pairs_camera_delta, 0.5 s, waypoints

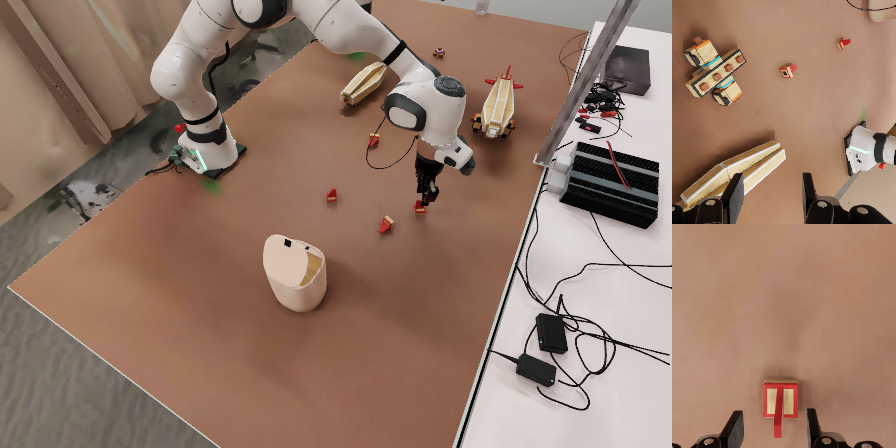R 250 -79 1052, 4 62 78, 9 78 -62, 48. L 345 -760 1201, -53 80 28, -53 -6 -84, 45. Camera 848, -3 -62 -78

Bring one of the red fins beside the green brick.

R: position x=+0 y=+32 z=+39 rotation rx=-0.2 ry=+0.8 rz=+1.5 grip=+1 | L: position x=+0 y=+0 z=+0 grip=-1
